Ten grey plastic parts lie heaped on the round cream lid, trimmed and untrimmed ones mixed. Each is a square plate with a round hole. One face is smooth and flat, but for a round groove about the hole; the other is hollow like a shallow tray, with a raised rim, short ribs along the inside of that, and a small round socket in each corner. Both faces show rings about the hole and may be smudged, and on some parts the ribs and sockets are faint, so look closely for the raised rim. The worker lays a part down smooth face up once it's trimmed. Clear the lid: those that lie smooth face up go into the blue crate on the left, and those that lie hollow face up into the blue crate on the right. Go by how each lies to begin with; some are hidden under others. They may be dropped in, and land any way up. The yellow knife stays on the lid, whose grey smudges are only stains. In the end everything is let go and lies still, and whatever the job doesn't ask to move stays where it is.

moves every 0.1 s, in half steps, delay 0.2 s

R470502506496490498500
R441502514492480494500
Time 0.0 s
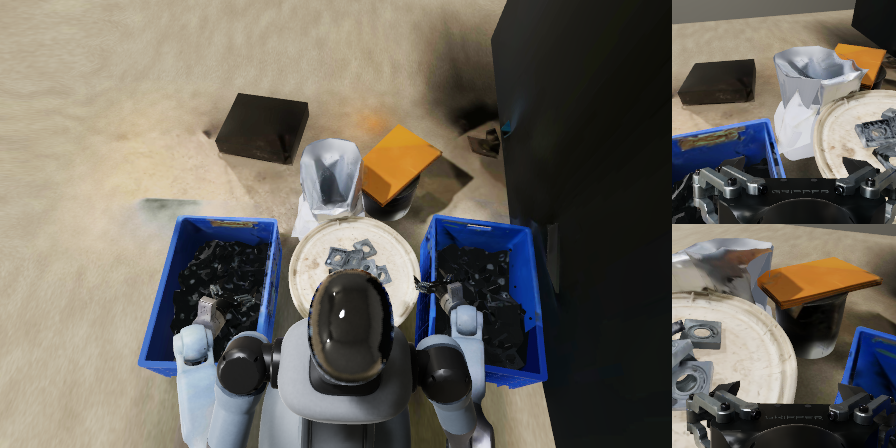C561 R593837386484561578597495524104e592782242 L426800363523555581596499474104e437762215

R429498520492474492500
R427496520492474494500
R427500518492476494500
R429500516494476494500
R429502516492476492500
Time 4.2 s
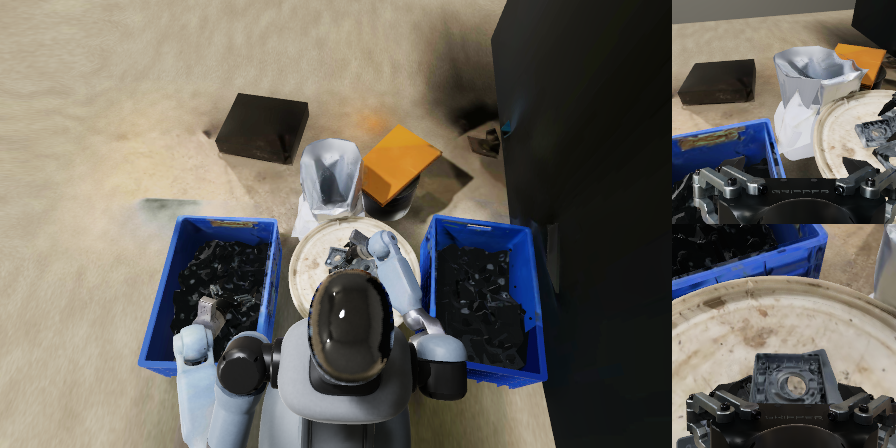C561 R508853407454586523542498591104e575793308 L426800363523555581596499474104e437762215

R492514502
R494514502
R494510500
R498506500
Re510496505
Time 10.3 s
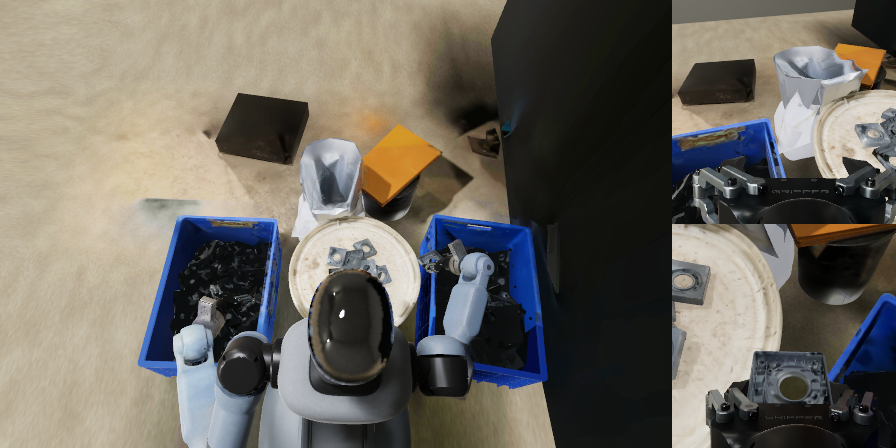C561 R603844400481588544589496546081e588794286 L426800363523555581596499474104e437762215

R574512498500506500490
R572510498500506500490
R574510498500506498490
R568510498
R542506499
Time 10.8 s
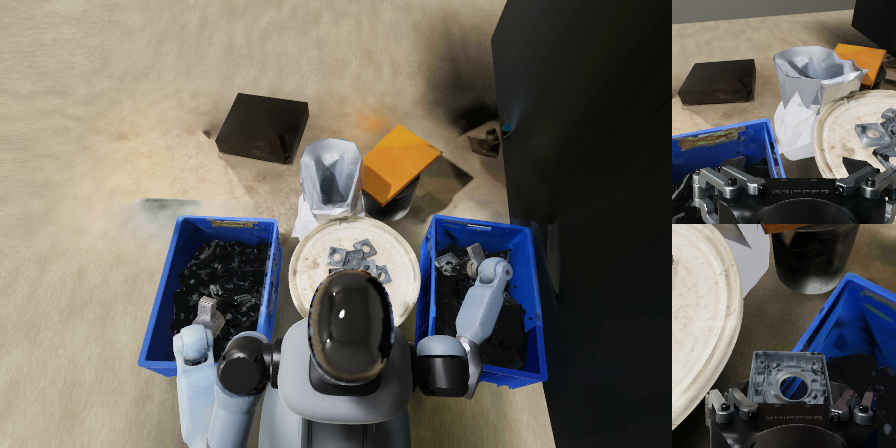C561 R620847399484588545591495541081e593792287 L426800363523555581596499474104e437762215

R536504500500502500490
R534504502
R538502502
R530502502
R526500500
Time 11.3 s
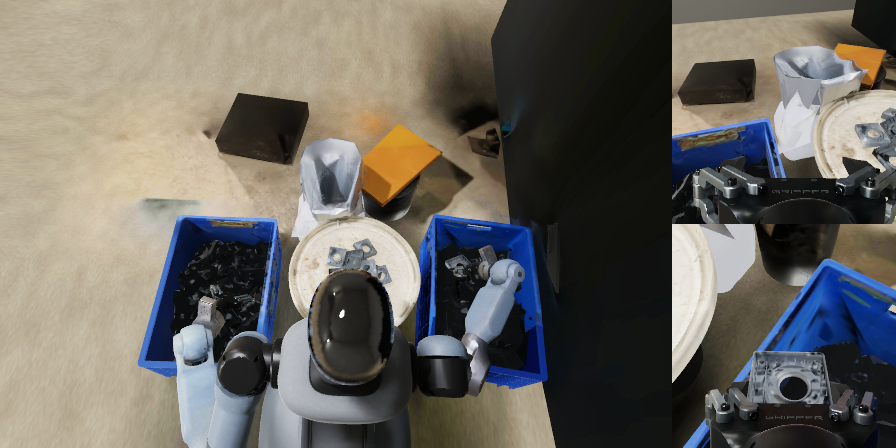C561 R631849398485588545592495540081e597790289 L426800363523555581596499474104e437762215

R520498503e520490497
R518500503e518492495
R518504497500502500490
R514504499
R516500501
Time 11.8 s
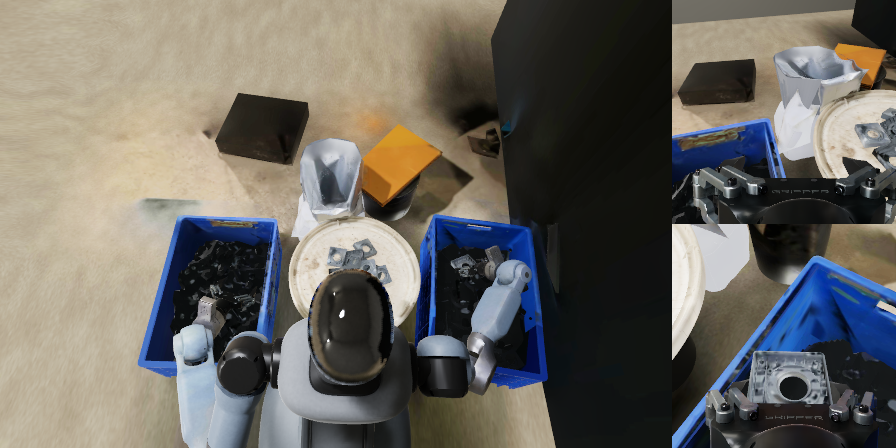C561 R636850398485588545592495539081e601788290 L426800363523555581596499474104e437762215

R512498503
R508496504
R504496504
R504496504
R504496504
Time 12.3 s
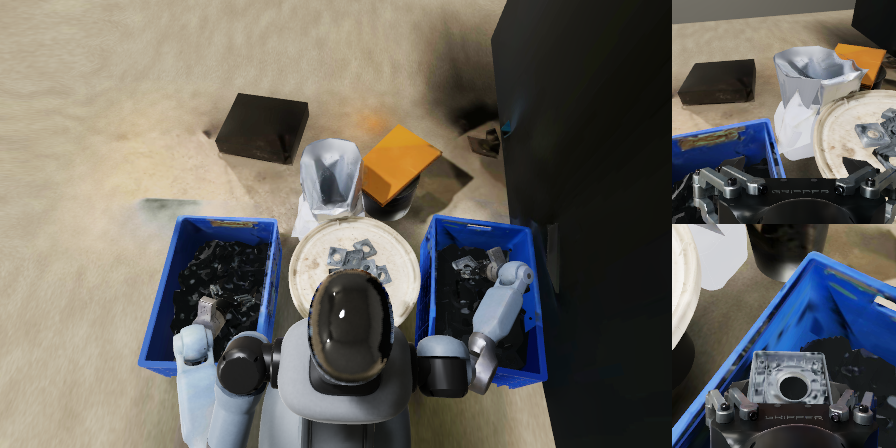C561 R638850398485588545592496539081e602788290 L426800363523555581596499474104e437762215

R502496502
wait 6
R500500500500500500517
R500502500500500500517
R500502500500500500515
R500502500500500500505
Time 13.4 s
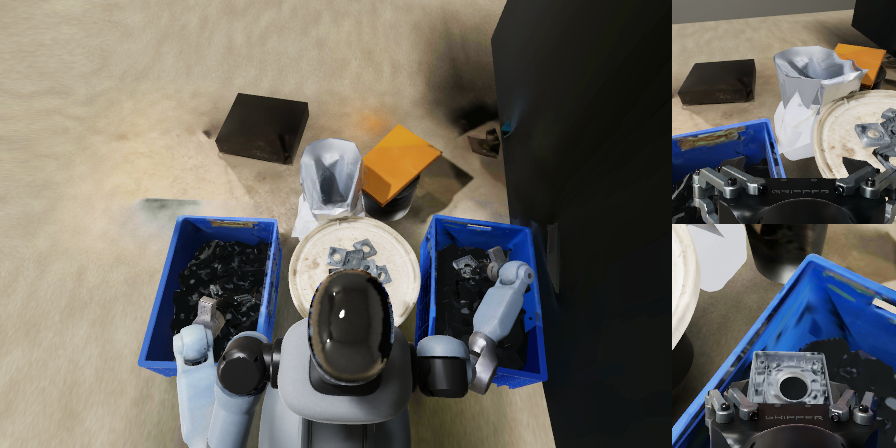C561 R638850398485588546592495539087e602788290 L426800363523555581596499474104e437762215

hold
hold
hold
hold
hold
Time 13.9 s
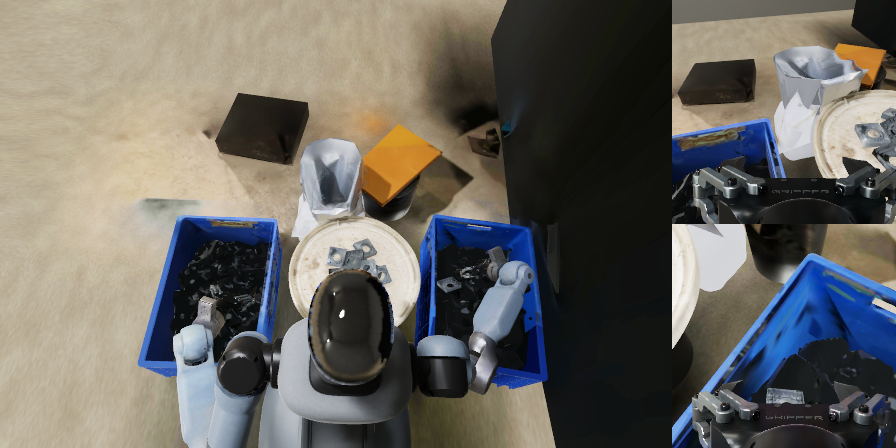C561 R638850398485588546592495539097e602788291 L426800363523555581596499474104e437762215

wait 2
R494498504e500500502
R473492520502494500500e502498508
R444486541504486502500e503496518
R416478561506480504500e506494528
R394474572506478504500e508490534
R372472576506474506500e508488540
R354468573506468506500e509486546
R342466564504466504500e509482550
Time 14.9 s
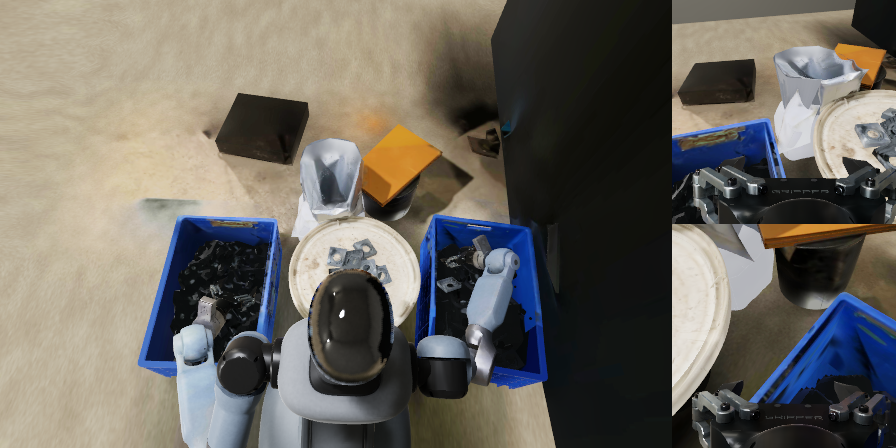C561 R619846411476585547586496551097e603786296 L426800363523555581596499474104e437762215

R331470552502464504500e509480552
R326472538502464504500e511476551
R331478520500464504500e511474551
R338486500496464502500e511472551
R349494485494464498500e509470552
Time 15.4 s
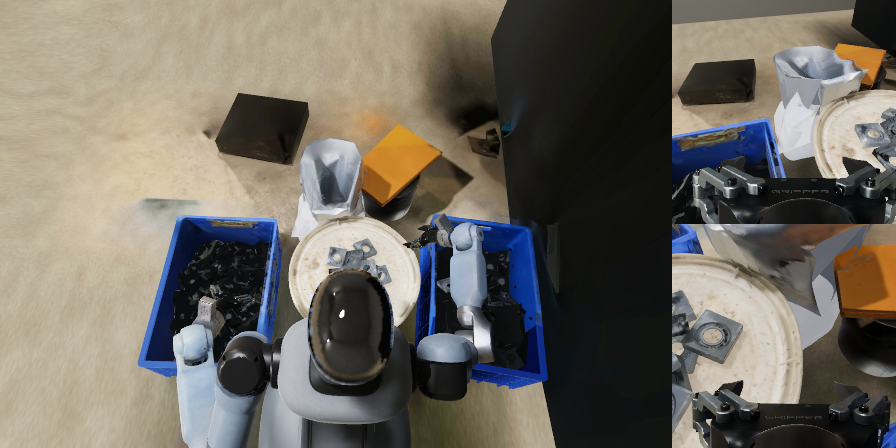C561 R577838425457581540567498574097e605782308 L426800363523555581596499474104e437762215

R366502470494466496500e509470548
R381508459492470496500e511470543
R403516452490474497500e510468539
R421520449490476495500e508470538
R443522449490480493500e508472532
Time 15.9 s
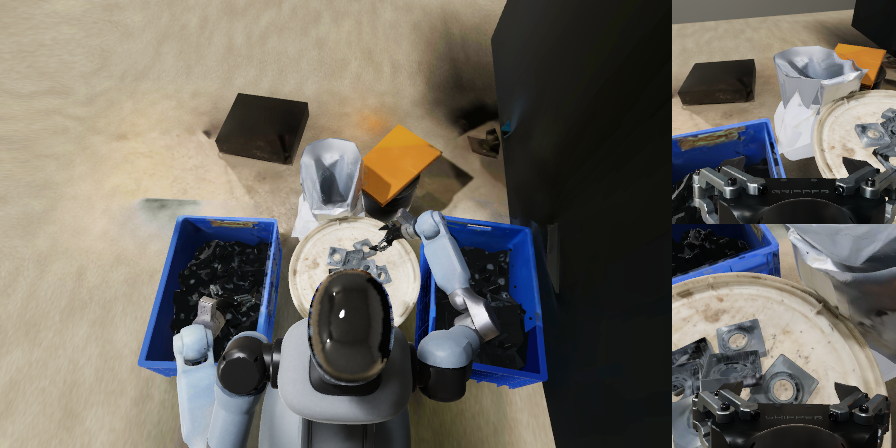C561 R542837420448582521543504590097e607774319 L426800363523555581596499474104e437762215

R457520454492482494500e508476526
R470518460494486494500e507480520
R482516469494490494500e505484514
R491510481496494496500e503490510
R498504492e502496504
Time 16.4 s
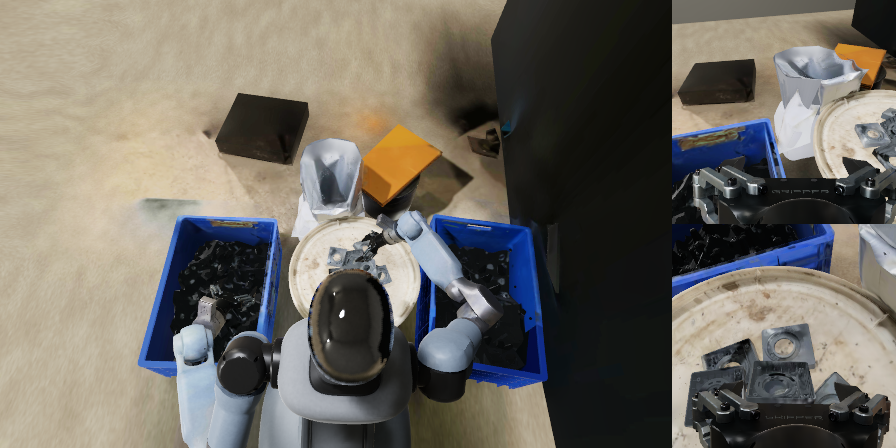C561 R528842409448585507529510595097e608769326 L426800363523555581596499474104e437762215

R502504496
R504502498
R504502498
hold
hold
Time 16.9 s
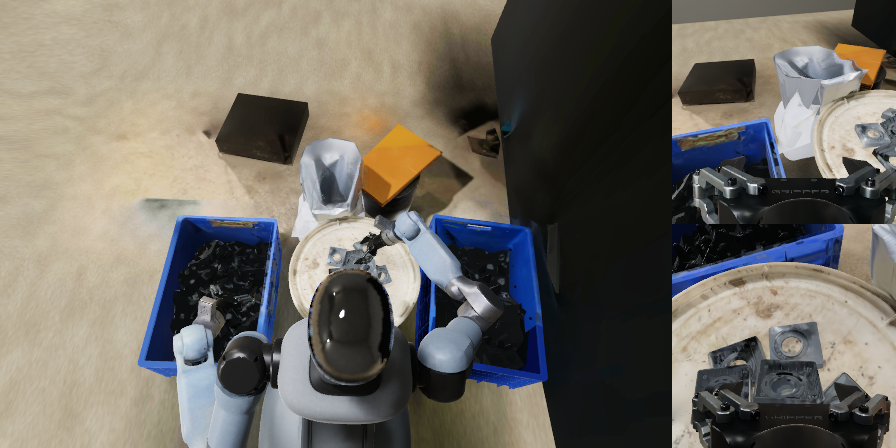C561 R528843407449586505527510596097e608768327 L426800363523555581596499474104e437762215

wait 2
R490524501502498500500
R482542503504498500500
R480544497504498500500
R484536497
R486530499
R486526497
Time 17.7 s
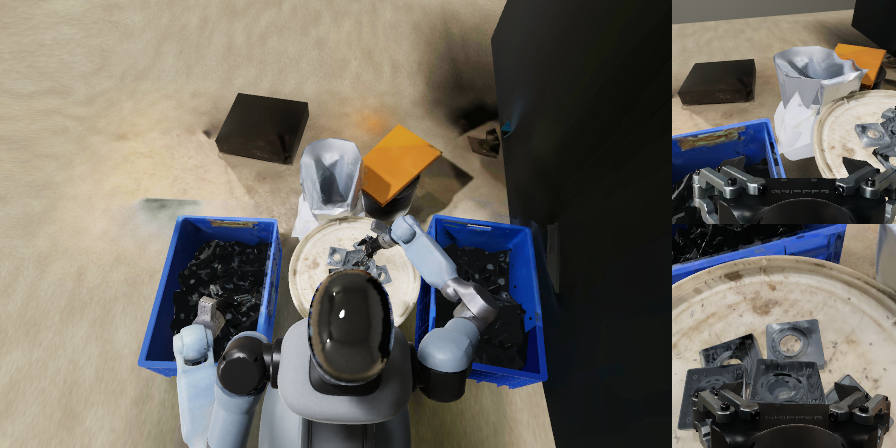C561 R525849408449586507526508596097e606770327 L426800363523555581596499474104e437762215

R490522497
R492518498
R492518498
R492516498
R490516499
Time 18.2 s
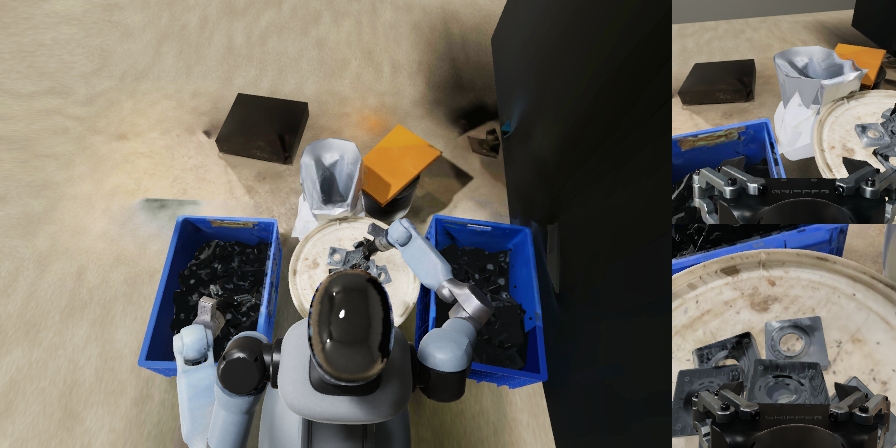C561 R523854408449586507526508596097e603772327 L426800363523555581596499474104e437762215

R492514498
R494510498
R496506498
R496502498
R496502498
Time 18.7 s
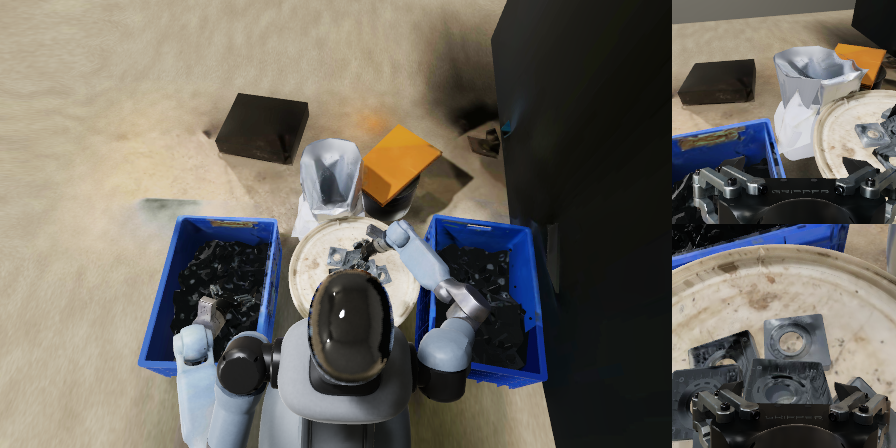C561 R522857408449586507526508596097e602773328 L426800363523555581596499474104e437762215

hold
hold
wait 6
R500500500500500500460
R500500500500500500460
R500500500500500500460
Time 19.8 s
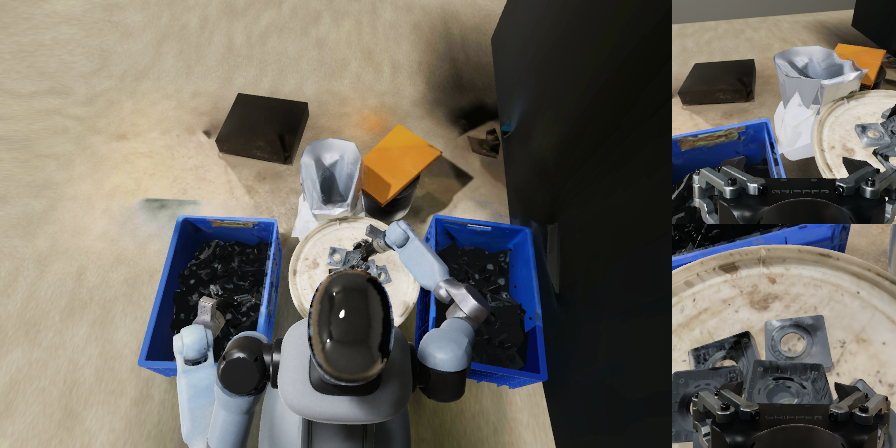C561 R521857407449586507526508596092e601773328 L426800363523555581596499474104e437762215

R500500500498500500460
R500500500498500500460
R500500500500500500460
R500480500
R502460500
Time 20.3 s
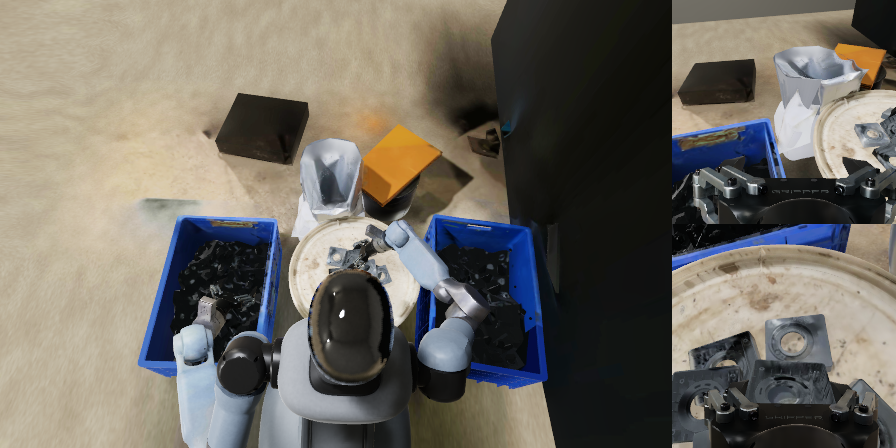C561 R521857407449586506526508596083e602772328 L426800363523555581596499474104e437762215

R528434502500504498490
R552416505502510498490
R579414507504516500490
R590420501504520500490
R596432498502522498490
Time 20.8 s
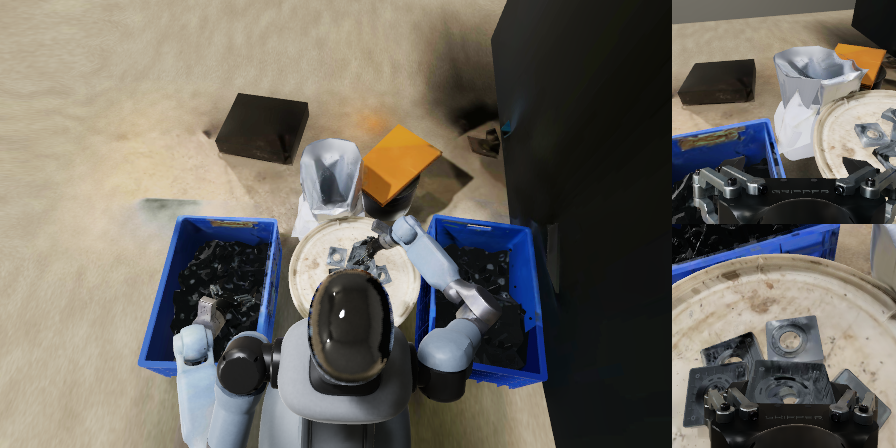C561 R529845407451587509531508595083e610768325 L426800363523555581596499474104e437762215

R588434499504522498490
R548460499502512500490
R520486499e524468501
R494496496e504490506
R502496502
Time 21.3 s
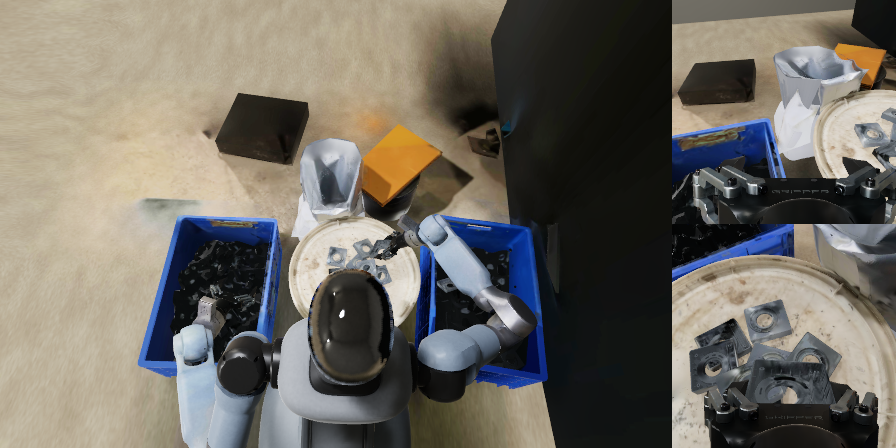C561 R548831407454587518545506589083e625759316 L426800363523555581596499474104e437762215

R504496504
R502496502
R502496502
R502496502
R502496502
R502496502
R502498502
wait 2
R524504501502508498490 L527512508490498499491
R546508499502516498490 L553522517480496495491
R558514495500518498490 L572516526480498495493e320428535
R556516495500516496490 L573522522478498495500e250376571
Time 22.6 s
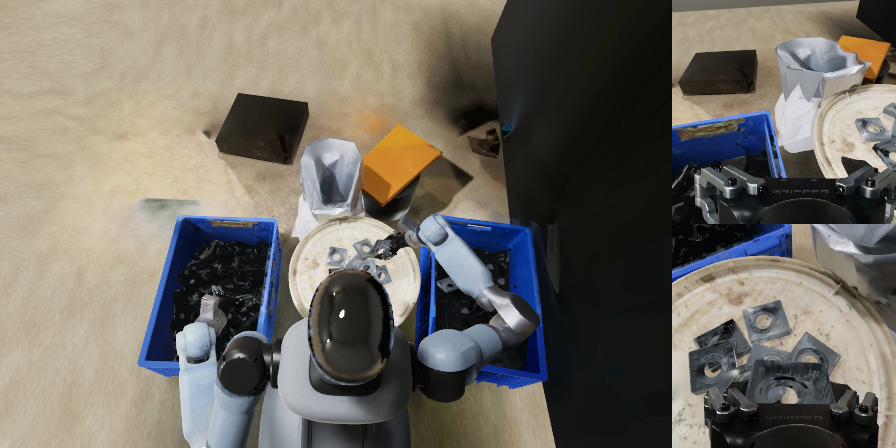C561 R550831407455587520548505587083e627757315 L428803364521559578597496476099e432761218

R554514497500518498490e524480472 L579540509468500498500e259384621
R556514495502518498490 L582546505466500496500e309428654
R554516493502516498490 L583542507468500498500e364470668
R552514495500516498490 L575530516474500498500
R554510499500516498490e519478481 L569522522480500497500
